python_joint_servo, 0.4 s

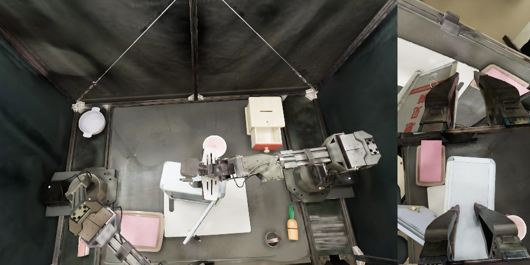R joints 4 3 -8 -6 58 11, -23 33 304, 5 60 -80, 100 -8 0, 24. L joints -41 35 -38 9 98 23, -297 68 169, 17 -4 -98, -43 90 -11, 23. Camera -166 22 1066, 37 -3 -93, -6 -100 0
right.servo_j([0.071, 0.055, -0.133, -0.110, 1.012, 0.200])
right.gripper.move(0.024)
left.servo_j([-0.723, 0.619, -0.668, 0.165, 1.714, 0.400])
left.gripper.move(0.023)

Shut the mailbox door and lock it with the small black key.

right.servo_j([0.072, 0.068, -0.115, -0.111, 1.027, 0.199])
right.gripper.move(0.023)
left.servo_j([-0.563, 0.787, -1.059, 0.107, 1.943, 0.280])
